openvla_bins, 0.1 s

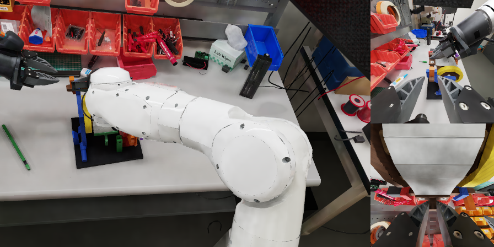R -234 -127 859, -33 -24 91, -94 12 -31, 13. L -341 -121 812, 73 20 66, 29 78 -55, 26. Camera 858, 18 -58 -79

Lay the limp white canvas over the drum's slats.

128 128 128 128 128 128 0 128 128 128 128 128 128 78
